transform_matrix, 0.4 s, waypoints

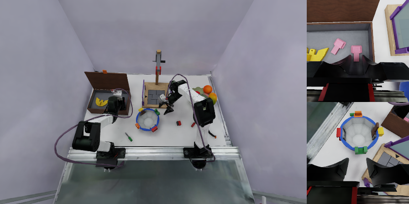R 284 -58 133, -42 70 -57, 86 52 1, 65. L 373 267 74, 85 -6 -52, -7 -100 0, 41. Camera -132 25 973, 50 -2 -87, -1 -100 2
right matrix: -0.303 0.857 -0.418 0.284 0.487 0.516 0.705 -0.058 0.819 0.010 -0.573 0.133; gripper: 0.065
left matrix: 0.516 -0.069 0.854 0.373 -0.034 -0.998 -0.061 0.267 0.856 0.003 -0.517 0.074; gripper: 0.041

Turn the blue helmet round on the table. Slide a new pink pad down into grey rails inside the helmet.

right matrix: -0.334 0.843 -0.423 0.281 0.533 0.538 0.652 -0.037 0.777 -0.008 -0.629 0.120
left matrix: 0.504 -0.069 0.861 0.368 -0.033 -0.998 -0.061 0.268 0.863 0.002 -0.505 0.061; gripper: 0.042
